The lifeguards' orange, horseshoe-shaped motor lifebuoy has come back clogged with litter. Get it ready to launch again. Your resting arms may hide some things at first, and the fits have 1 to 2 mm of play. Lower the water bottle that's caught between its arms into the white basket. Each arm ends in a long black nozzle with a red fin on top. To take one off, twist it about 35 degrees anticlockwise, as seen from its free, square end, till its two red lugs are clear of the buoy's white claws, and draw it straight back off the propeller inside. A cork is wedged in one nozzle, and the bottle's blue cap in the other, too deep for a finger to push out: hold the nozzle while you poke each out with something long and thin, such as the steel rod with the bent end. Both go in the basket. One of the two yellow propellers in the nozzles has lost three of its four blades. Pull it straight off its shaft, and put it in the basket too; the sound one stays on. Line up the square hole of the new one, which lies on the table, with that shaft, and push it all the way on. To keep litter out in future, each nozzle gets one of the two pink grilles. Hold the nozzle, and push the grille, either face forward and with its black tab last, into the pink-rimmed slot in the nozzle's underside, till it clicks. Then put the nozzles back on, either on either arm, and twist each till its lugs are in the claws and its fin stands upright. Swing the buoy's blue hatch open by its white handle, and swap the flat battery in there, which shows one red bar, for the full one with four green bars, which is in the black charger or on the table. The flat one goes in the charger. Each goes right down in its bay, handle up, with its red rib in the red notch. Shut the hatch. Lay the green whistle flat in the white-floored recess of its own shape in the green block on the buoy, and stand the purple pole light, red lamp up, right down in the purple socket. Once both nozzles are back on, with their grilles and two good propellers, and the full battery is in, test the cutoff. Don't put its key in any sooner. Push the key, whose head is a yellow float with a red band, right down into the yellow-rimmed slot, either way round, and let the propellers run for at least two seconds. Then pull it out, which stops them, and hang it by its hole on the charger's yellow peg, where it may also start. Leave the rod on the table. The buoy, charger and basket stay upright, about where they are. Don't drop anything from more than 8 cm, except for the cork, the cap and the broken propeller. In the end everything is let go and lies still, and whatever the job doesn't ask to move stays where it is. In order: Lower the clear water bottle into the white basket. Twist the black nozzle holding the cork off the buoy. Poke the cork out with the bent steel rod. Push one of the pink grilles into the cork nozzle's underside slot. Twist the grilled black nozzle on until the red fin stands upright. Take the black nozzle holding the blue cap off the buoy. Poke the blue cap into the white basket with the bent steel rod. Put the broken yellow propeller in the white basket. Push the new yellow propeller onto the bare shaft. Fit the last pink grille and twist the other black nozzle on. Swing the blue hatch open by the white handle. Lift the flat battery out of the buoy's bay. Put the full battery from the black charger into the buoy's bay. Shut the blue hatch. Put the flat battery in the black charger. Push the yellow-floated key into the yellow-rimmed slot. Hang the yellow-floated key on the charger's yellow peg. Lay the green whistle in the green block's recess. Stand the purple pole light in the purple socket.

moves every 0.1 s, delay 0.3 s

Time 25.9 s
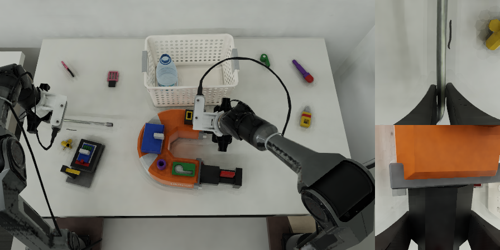C568 R525704334492594533509468594050 L399704337500600499493499400008

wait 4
R500500500503500500490
R500500500506500499490
R499500500513500499490
R499500499517500499490
R500500499518500499490
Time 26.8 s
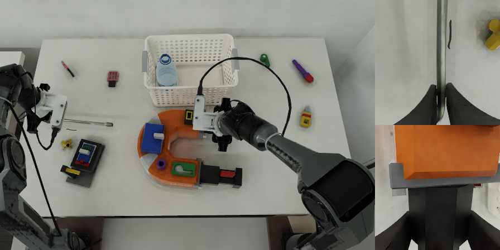C568 R525704334493593536509464593050 L399704337500600499493499400008

R500500500516499498490
R500500500512499498490
R501500500508499498490
R501500500505499498490
